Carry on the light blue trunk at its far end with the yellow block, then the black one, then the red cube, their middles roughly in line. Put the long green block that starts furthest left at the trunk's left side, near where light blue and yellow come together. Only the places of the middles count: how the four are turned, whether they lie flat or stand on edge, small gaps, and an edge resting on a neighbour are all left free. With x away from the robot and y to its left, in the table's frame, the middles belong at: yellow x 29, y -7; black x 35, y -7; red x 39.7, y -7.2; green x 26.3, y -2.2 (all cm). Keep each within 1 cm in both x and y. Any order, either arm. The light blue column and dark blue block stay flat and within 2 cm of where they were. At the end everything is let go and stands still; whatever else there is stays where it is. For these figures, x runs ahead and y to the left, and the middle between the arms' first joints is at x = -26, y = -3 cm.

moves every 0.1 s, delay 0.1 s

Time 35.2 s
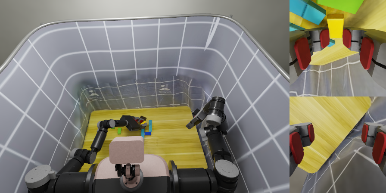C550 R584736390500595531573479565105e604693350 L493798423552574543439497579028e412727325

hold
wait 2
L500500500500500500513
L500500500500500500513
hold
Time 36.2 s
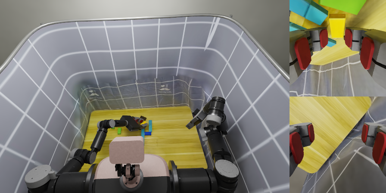C550 R584736390500595531573479565105e604693350 L493797423552574543439497579040e412727325

L500491501
L500496501
hold
hold
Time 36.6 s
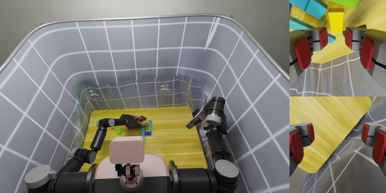C550 R584736390500595531573479565105e604693350 L493794423552574543439497579040e412726325

hold
hold
L500494500500500500536
L500488500500500500536
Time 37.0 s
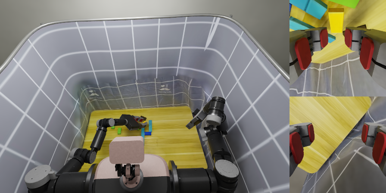C550 R584736390500595531573479565105e604693350 L493794423552574543439497579052e412726325

L500487501500500500512
L500493500
L500498500
hold
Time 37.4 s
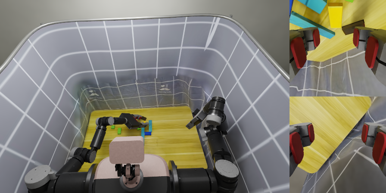C550 R584736390500595531573479565105e604693350 L493790423552574543439497579076e412725326

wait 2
L498500502501499499500e499503497
L493502509502494497500e498512488
L483505515504488494500e498522476
L469506518506483492500e497530463
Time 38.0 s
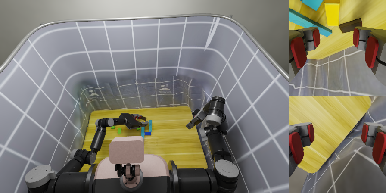C550 R584736390500595531573479565105e604693350 L492789425552572546436497577076e412727324

L454507516507479492500e496532455
L441506512507477494500e496529450
L433503506507478495500e496523449
L433501500506480497500e496517452
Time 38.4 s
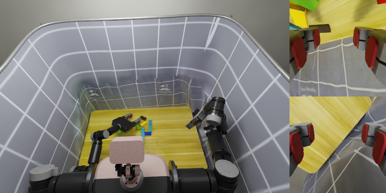C550 R584736390500595531573479565105e604693350 L470790433540559571414498551076e411741304

L444500495505484499500e497510461
L465499495504491500500e499505475
L487501497501497500500e499502490
L498503498
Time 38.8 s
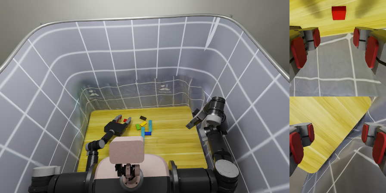C550 R584736390500595531573479565105e604693350 L450790431526553581406497533076e410745290

hold
hold
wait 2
L501508500e497501500
L500524500e492504499
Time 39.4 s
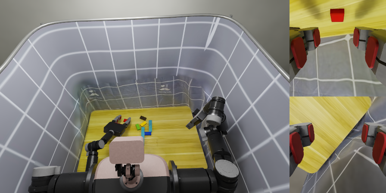C550 R584736390500595531573479565105e604693350 L449791432526553581405496532076e410745289

L498528498e490504498
L498515498e495502499
L499504499
L500500500
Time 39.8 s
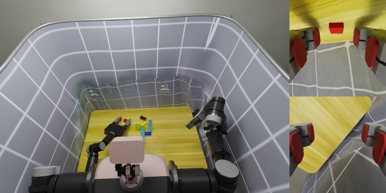C550 R584736390500595531573479565105e604693350 L449798431526553581405497532076e407746289

hold
hold
L500501500500500500460
L500501500500500500460
L500501500500500500490
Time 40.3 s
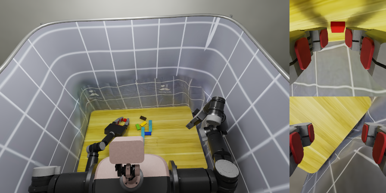C550 R584736390500595531573479565105e604693350 L449797432526552581405497532035e407746289

hold
hold
hold
hold
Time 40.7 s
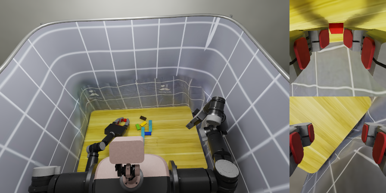C550 R584736390500595531573479565105e604693350 L449798432526553581405497532026e407746289

hold
L500494500
L500488500
L499486500
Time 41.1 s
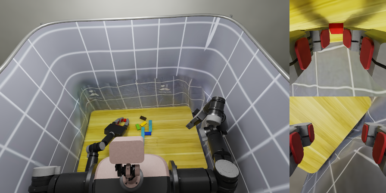C550 R584736390500595531573479565105e604693350 L449797431526553581406496533028e407746289

L500485500
L500485500
L500490500
L500497500
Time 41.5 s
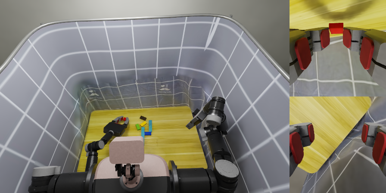C550 R584736390500595531573479565105e604693350 L449791431526553581406496533028e409746289

hold
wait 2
L508498502500501499500e501499503
L529494504500503497500e502498510
L554488506500505494500e503496519
